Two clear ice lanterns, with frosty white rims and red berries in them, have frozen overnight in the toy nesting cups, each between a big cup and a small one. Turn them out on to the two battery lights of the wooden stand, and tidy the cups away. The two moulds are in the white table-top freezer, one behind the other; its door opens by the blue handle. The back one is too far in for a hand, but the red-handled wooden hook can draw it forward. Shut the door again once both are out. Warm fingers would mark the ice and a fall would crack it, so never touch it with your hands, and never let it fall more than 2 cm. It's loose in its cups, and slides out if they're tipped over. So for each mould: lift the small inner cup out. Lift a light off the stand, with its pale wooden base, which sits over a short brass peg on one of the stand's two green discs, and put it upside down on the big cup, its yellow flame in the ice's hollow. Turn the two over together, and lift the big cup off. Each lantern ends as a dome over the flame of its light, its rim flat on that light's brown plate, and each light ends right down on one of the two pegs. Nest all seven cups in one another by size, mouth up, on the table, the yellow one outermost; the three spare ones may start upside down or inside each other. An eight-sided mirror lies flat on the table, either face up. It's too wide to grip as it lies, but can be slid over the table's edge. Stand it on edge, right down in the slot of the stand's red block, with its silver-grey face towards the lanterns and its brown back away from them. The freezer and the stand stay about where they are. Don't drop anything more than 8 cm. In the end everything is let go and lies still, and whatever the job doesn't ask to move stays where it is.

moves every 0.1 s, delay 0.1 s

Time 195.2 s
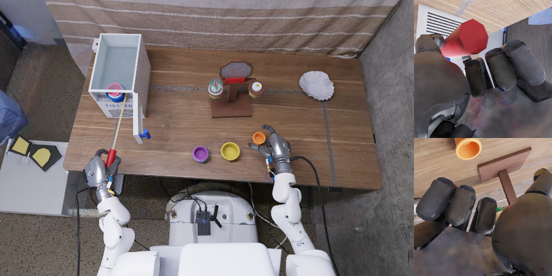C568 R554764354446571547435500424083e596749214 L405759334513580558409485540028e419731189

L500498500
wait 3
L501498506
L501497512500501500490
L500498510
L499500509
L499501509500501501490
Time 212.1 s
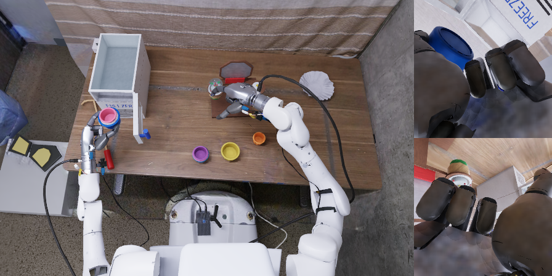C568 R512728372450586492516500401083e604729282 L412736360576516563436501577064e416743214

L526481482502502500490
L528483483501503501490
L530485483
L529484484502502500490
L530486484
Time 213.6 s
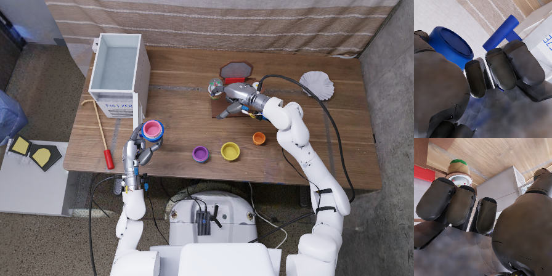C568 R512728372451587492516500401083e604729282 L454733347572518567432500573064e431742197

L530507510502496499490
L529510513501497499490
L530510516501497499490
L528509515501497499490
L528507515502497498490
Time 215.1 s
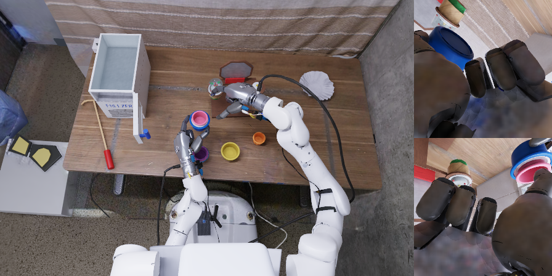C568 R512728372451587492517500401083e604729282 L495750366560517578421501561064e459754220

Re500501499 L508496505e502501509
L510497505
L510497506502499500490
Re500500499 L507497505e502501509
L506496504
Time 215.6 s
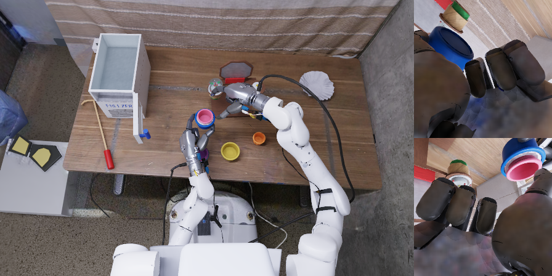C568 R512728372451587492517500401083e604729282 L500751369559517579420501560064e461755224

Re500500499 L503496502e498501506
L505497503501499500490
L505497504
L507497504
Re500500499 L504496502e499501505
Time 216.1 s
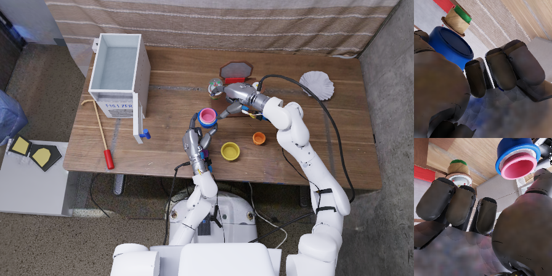C568 R512728372451587492517500401083e604729282 L503751370558517579419501559064e462755227

L504496503
L505496503
L504496503
L502496502
L500496501
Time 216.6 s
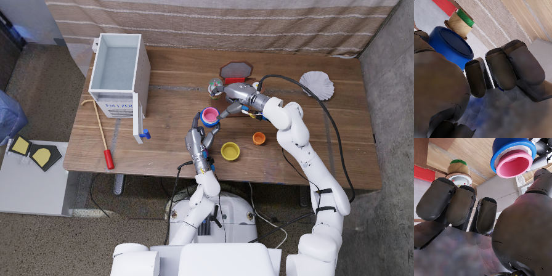C568 R512728372451587492517500401083e604729282 L505752370558517579419501559064e463755228

L499495501
L499495501
L499495501
L499496500
L499497500
L499498500
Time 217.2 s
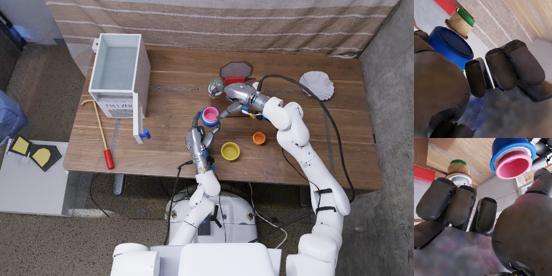C568 R512728372451587492517500401083e603729282 L504751371558516580419500559064e463755229

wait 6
R492508496
R486515493500501500500
R485518490
R489517492
R493514495
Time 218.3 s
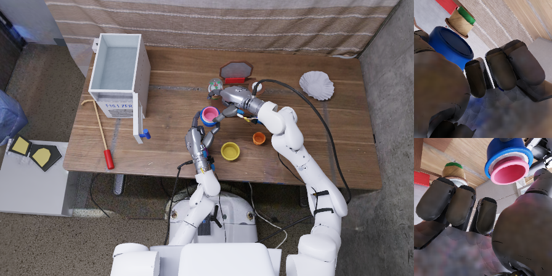C568 R508733371450587493515501401083e602732280 L504750371558516580419500559064e463755229

R494512496
R496511497
R497510498
R499511498
R499510498
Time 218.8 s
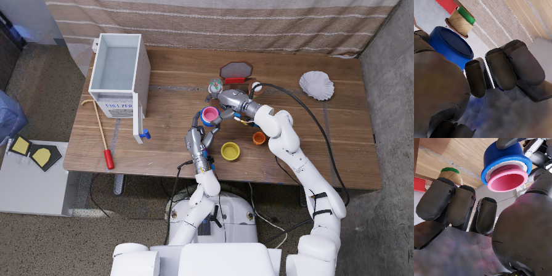C568 R506736370450586493515501401083e602733279 L504750371558516580419500559064e463755229

R499510499
R499510499
R500509499
R500506498
R500504499
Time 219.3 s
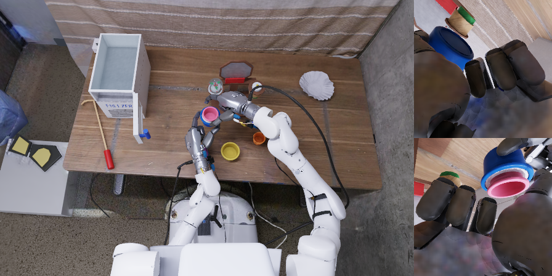C568 R506739370450586493515500401083e601734278 L504750371558516580419500559064e463755229

R500503499500500500460
R500503499500500500460
R500503498500500500482
R500502499500500500486
R501502499499500500486
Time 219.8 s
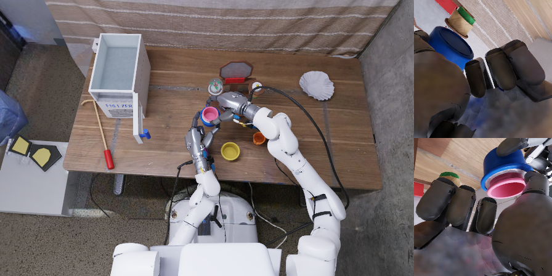C568 R506739370450586493515501401060e602734277 L504751371558516580419500559064e463755229

R501502499499500500486
R501502500
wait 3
R500497500
R500492500
R500482500
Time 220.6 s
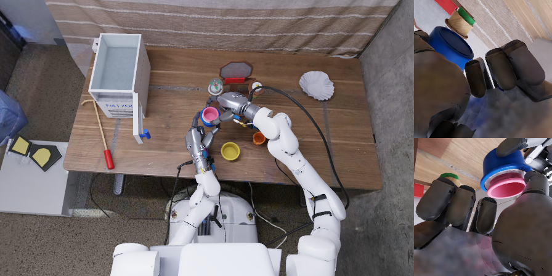C568 R506739370450586492515499401060e601734278 L505751370559516579419500559064e463755229

R499474500
R498466501 L498502501
R497463501 L498503501
R508470495502502501490 L498503501
R519479490503504501490 L500502500
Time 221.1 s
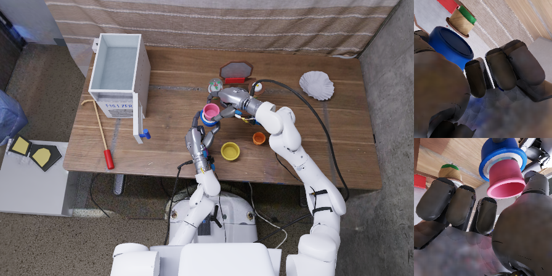C568 R508729369450586491514498401060e603732280 L504750371558516580419500559064e462755228

R527489485502505500490 L490501500500503500490
R528494482501505500490 L478500500500506500490
R516507481502507501490 L469499500500506501490e479501490
R505520480502508501490 L470498500500506501490e480500491
R497521480500505501490 L478499500500504500490
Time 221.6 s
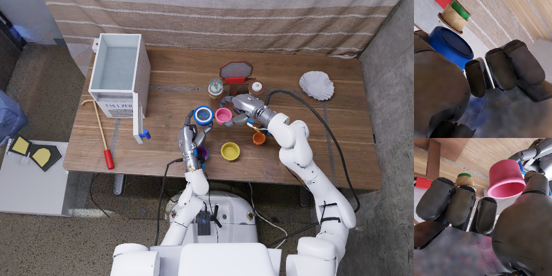C568 R518733360450587499502500400060e608735269 L494751372565516574425501566064e454755227

R493522482500505501490 L478500500501504501490
R491525484501506501490 L479499499501506500490
R489525482500504501490 L478499500500504501490
R486526483500504501490 L478499500500504501490
R485527485500505501490 L478498499501506500490
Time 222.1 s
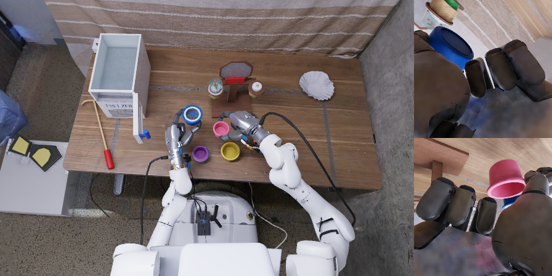C568 R515745354451587506491501400060e607741259 L484750372571516569430501572064e446755226

R483525484499503501490 L478499499501505501490
R481524487500503501490 L488501500
R479525490501504501490 L497502499
R478526488499503501490 L502501499
R478527489499502501490 L502501499
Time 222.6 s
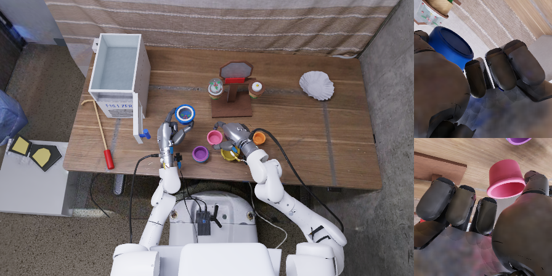C568 R508758349451587509484501401060e601746253 L479750373573516567432500574064e442755226

R478525493500503501490 L502501499
R479525493499503501490 L502501499
R485515494
R489510496500501501490
R490508499501502501490
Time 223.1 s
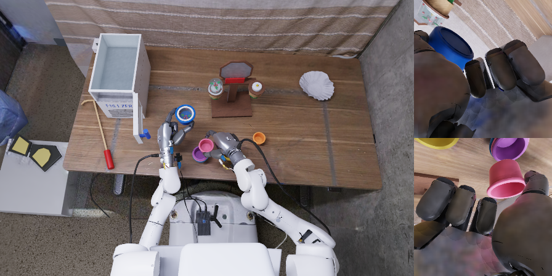C568 R501769347451587510480500402060e594751249 L479750372573516566433500574064e442755226

R489509497
R491508498501501501490
R493505500501502501490
R493503499
R493502499
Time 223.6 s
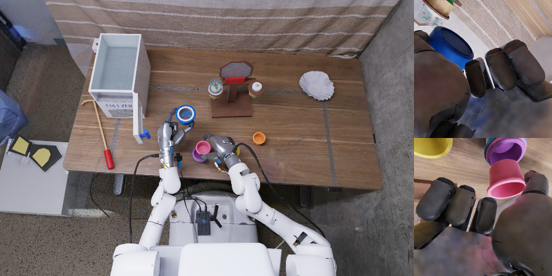C568 R498773345451587511478500403060e591753248 L479750372573516566433500574064e442755226

R494502500
R494502500501501500490
R494500500
R495498500
R498496502
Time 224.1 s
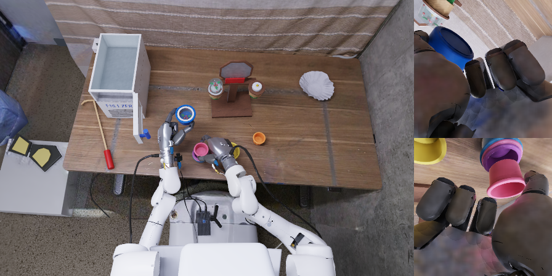C568 R496776345452587511477500403060e589753247 L479750372573516566433500574064e442755226

R499495503
R499495503
R499496502
R499496502
R499497501
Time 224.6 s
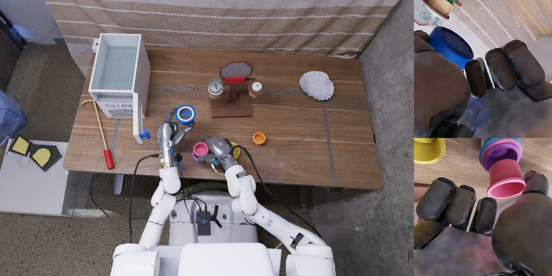C568 R496775345451587512477501403060e589753247 L479750372573516566433500574064e442755226

R500498501
hold
hold
R499507502
R498515504500500499490
R499519502
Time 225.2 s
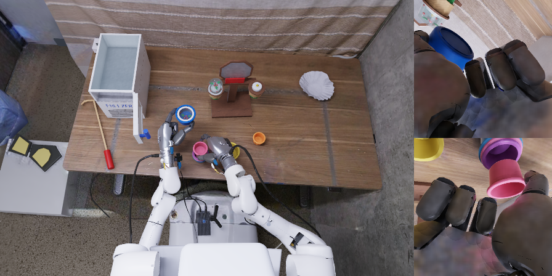C568 R495776346451586513477501403060e589754247 L479750372573516566433500574064e442755226

R499519499
R499517498
R500514498
R501511499
R501507499
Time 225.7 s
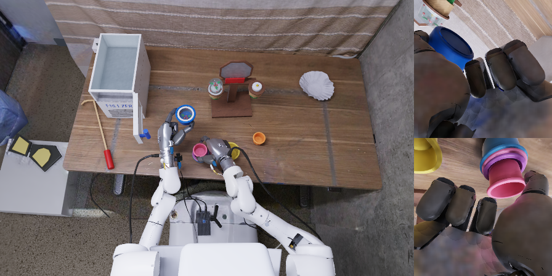C568 R495783346452587513477501403060e588754246 L479750372573516566433500574064e442755226

R501508499
R500509499
R500511499
R500509499
R501506499500500500520
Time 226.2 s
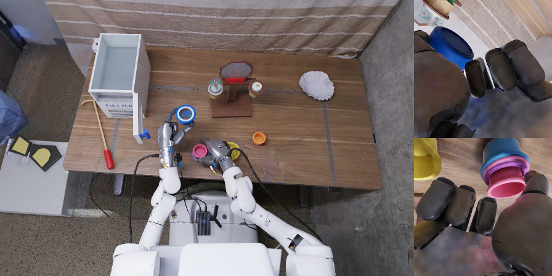C568 R495786347452587513477501403060e588754245 L479750372573516566433500574064e442755226

R501504499500500500520
R501503498500500500512
R501503498
R500503498
R500502499
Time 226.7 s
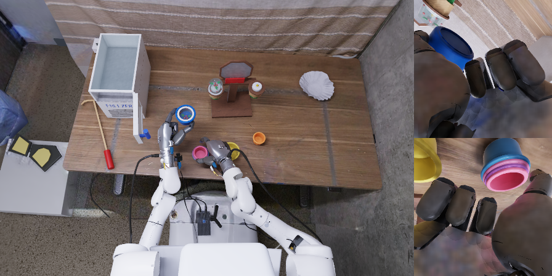C568 R495787346452587513477501403073e589754244 L479750372573516566433500574064e442755226

R500502499
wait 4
R502487500
R504473500
R513469510503503505500
R522475517506505509500
R527486517505506508500
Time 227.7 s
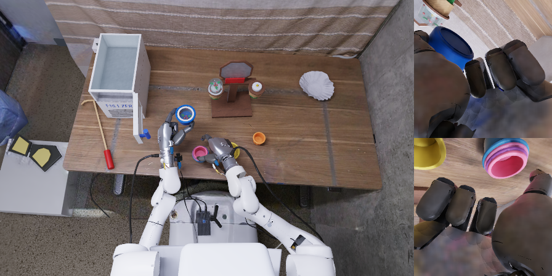C568 R500777349446582518473503404073e592753242 L479750372573516566433500574064e442755226

R529489518505506508500
R531488519506506510500
R532491519506506509500
R534493518505506508500
R535492518505506509500
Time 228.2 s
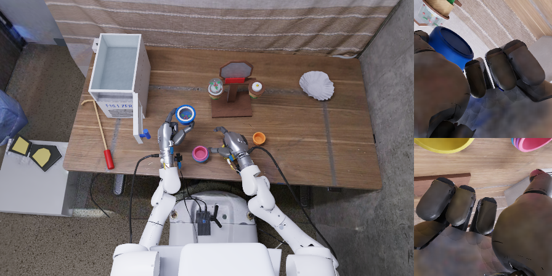C568 R512773356436571529465506407073e596752234 L479750372573516566433500574064e442755226

R535493518505507508500
R535493518505507508500
R534492517506506510500
R533493517506506509500
R534494517505506509500
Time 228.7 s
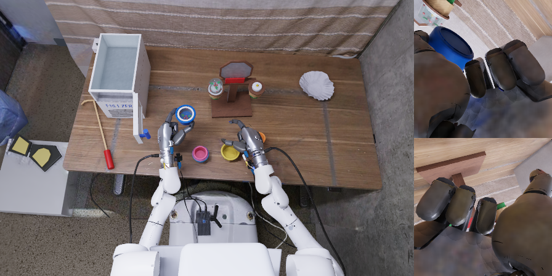C568 R528768364429556542455509411073e598750229 L479750372573516566433500574064e442755226

R533493518505506510500
R532493518505506509500
R531494519505506509505
R531492520505507510505
R528492520505506509500
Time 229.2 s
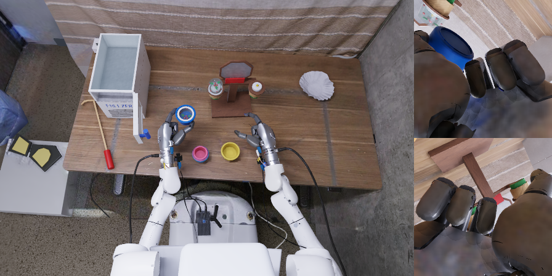C568 R542765372425539553445507417077e597751229 L479750372573516566433500574064e442755226

R526491522506506509500
R528490525506506510500
R525491522505505509500
R523490525505506509500
R521490527506506510500
